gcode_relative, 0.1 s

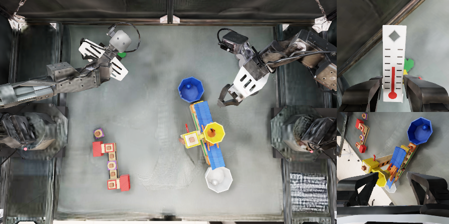R 91 -149 266, -32 44 -84, 56 -63 -54, 55. L 268 204 118, 61 -1 -79, -52 -76 -40, 30. Camera -8 10 864, 10 -1 -100, 1 -100 1

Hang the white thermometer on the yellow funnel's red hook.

T1 G91 G1 X9.6 Y9.1 Z-2.1 A-1.3 B4.5 C-4.3 S56.0
T2 G91 G1 X-10.3 Y-20.5 Z8.0 A-2.0 B-2.9 C-2.9 S17.6
